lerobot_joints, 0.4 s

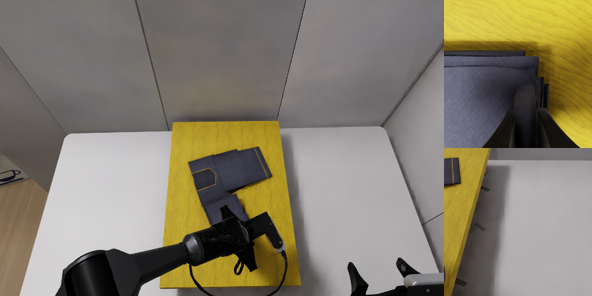R joints 6 -1 -27 -4 60 4, 113 -306 267, 88 5 -47, 5 -100 -1, 100. L joints -62 108 -73 13 45 -4, 221 -42 120, 26 -16 -95, -89 -41 -18, 13. Camera -12 15 941, 53 -1 -85, -2 -100 0
{"right_j1.pos": 6.3, "right_j2.pos": -1.5, "right_j3.pos": -27.5, "right_j4.pos": -4.3, "right_j5.pos": 60.1, "right_j6.pos": 3.8, "right_grip.pos": 100, "left_j1.pos": -62.5, "left_j2.pos": 107.8, "left_j3.pos": -73.1, "left_j4.pos": 13.5, "left_j5.pos": 44.9, "left_j6.pos": -4.1, "left_grip.pos": 13}

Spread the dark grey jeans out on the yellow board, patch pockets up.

{"right_j1.pos": 6.3, "right_j2.pos": -1.5, "right_j3.pos": -27.5, "right_j4.pos": -4.3, "right_j5.pos": 60.1, "right_j6.pos": 3.8, "right_grip.pos": 100, "left_j1.pos": -58.4, "left_j2.pos": 104.0, "left_j3.pos": -67.3, "left_j4.pos": 7.4, "left_j5.pos": 43.5, "left_j6.pos": 16.2, "left_grip.pos": 0}
